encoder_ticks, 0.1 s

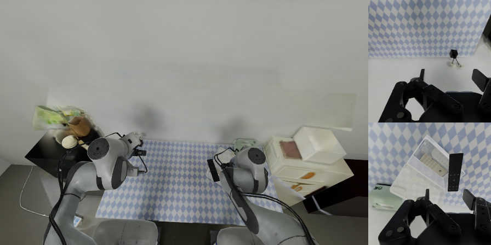R joints 3 -48 -3 -168 -2 138 -8, 363 -244 269, 32 3 -95, -15 99 -2, 65. L joints 2 -63 8 -160 3 126 6, 350 300 396, 48 -1 -88, 2 100 0, 88. Camera -57 26 1104, 68 2 -74, 5 -100 2
2078,1499,2017,142,2024,3623,1955,65,2069,1329,2135,225,2079,3483,2115,88

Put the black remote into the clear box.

2111,1596,2029,128,2041,3706,1965,66,2069,1329,2135,225,2079,3483,2115,88
